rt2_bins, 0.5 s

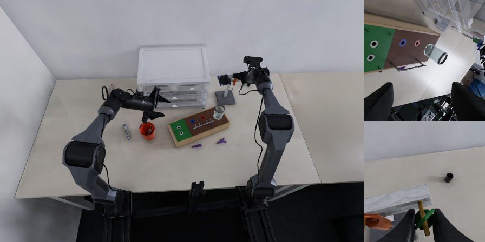R 541 -343 186, 61 -10 -78, -17 -99 0, 18. L 346 75 232, 20 -76 -61, 57 -42 71, 60. Camera -159 30 990, 50 -3 -87, -5 -100 1

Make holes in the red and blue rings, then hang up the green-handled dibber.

0 128 128 125 128 128 128 224 128 128 128 128 128 128 100
